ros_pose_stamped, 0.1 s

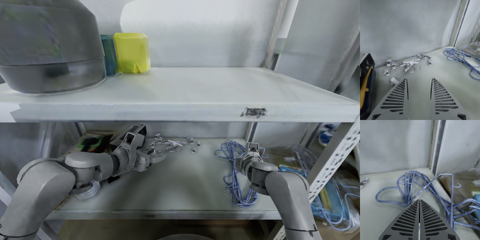R 583 -300 63, 78 -23 -59, -27 -96 1, 0. L 529 123 159, 74 -43 -52, -50 -86 0, 59. Base. Camera 33 23 617, 87 0 -50, -1 -100 0
right_pose: {position: {x: 0.5832, y: -0.3000, z: 0.0632}, orientation: {x: 0.882, y: -0.117, z: 0.450, w: 0.068}}
right_gripper: {position: 0.0000}
left_pose: {position: {x: 0.5286, y: 0.1225, z: 0.1594}, orientation: {x: 0.842, y: -0.227, z: 0.472, w: 0.127}}
left_gripper: {position: 0.0591}
base: {forward: 0.0000, left: 0.0000, turn_left: 0.000}

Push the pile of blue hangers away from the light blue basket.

right_pose: {position: {x: 0.5843, y: -0.2989, z: 0.0840}, orientation: {x: 0.882, y: -0.117, z: 0.452, w: 0.067}}
left_pose: {position: {x: 0.5286, y: 0.1226, z: 0.1594}, orientation: {x: 0.842, y: -0.227, z: 0.472, w: 0.127}}
left_gripper: {position: 0.0600}
